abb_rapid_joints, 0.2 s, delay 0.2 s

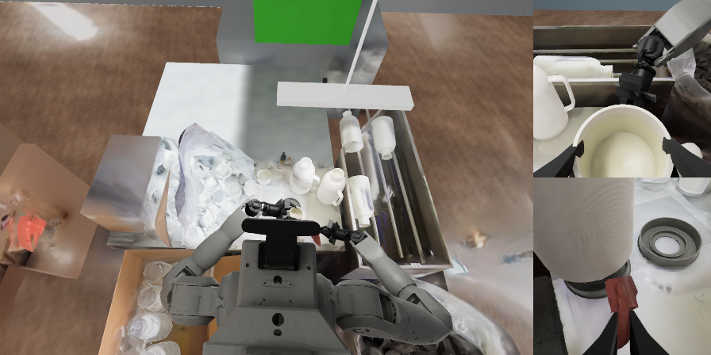R joints 11 -55 28 94 -25 7 38, 394 -242 134, 34 80 -50, 92 -40 -2, 9. L joints 6 28 -36 -113 10 24 50, 398 -100 348, 2 -94 -35, -100 -2 0, 55. Camera -47 21 1521, 47 2 -88, 3 -100 0
T_ROB_R: MoveAbsJ [11.2,-54.6,28.5,94.1,-24.7,7.1,37.9], vmax, fine, tool0;
T_ROB_R: g_MoveTo 9.0;
T_ROB_L: MoveAbsJ [6.4,27.7,-36.2,-113.0,10.2,24.1,50.4], vmax, fine, tool0;
T_ROB_L: g_MoveTo 55.0;

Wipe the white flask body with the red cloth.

T_ROB_R: MoveAbsJ [20.8,-55.8,22.1,103.8,-34.7,-12.4,17.9], vmax, fine, tool0;
T_ROB_R: g_MoveTo 0.0;
T_ROB_L: MoveAbsJ [5.4,27.9,-36.9,-109.1,9.4,19.3,50.4], vmax, fine, tool0;
T_ROB_L: g_MoveTo 14.6;
